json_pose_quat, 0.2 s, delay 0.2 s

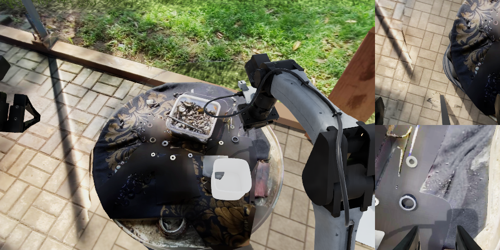R 445 -187 73, 8 3 -100, 29 -96 0, 32. L 275 351 306, 49 0 -87, 0 -100 0, 98. Camera 19 -24 696, 55 4 -83, 8 -100 0
{"right": {"position": [0.445, -0.187, 0.073], "rotation": [0.007, -0.988, -0.148, -0.043], "gripper": 0.032}, "left": {"position": [0.275, 0.351, 0.306], "rotation": [0.001, 0.968, 0.001, 0.251], "gripper": 0.098}}

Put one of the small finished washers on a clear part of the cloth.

{"right": {"position": [0.472, -0.167, 0.051], "rotation": [0.007, -0.987, -0.154, -0.037]}}
